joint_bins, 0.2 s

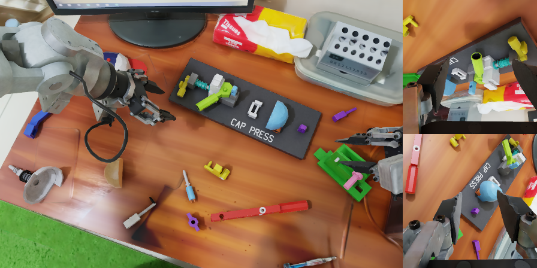R joints 38 24 -72 96 24 21 -58, 476 -169 223, 9 64 -76, 72 49 49, 36. L joints 119 44 -55 -100 79 -14 -16, 501 169 106, 26 -50 -83, 76 64 -14, 66. Camera 240 4 842, 29 10 -95, 32 -95 0

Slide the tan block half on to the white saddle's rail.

135 117 129 133 133 121 116 102 122 121 130 114 116 122 149 184
